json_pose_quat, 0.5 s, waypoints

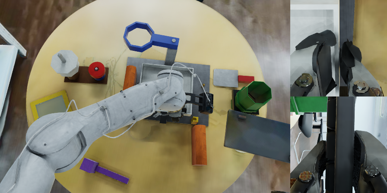R 351 -427 170, 82 58 -1, 0 1 100, 22. L 450 -68 79, 2 -25 -97, -100 -5 -1, 4. Camera 221 22 918, 31 5 -95, 16 -99 0
{"right": {"position": [0.351, -0.427, 0.170], "rotation": [0.325, 0.324, 0.631, 0.626], "gripper": 0.022}, "left": {"position": [0.450, -0.068, 0.079], "rotation": [0.084, 0.720, -0.683, 0.094], "gripper": 0.004}}

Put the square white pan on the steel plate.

{"right": {"rotation": [0.325, 0.324, 0.630, 0.626], "gripper": 0.000}, "left": {"position": [0.448, -0.071, 0.078], "rotation": [0.087, 0.719, -0.683, 0.095], "gripper": 0.000}}
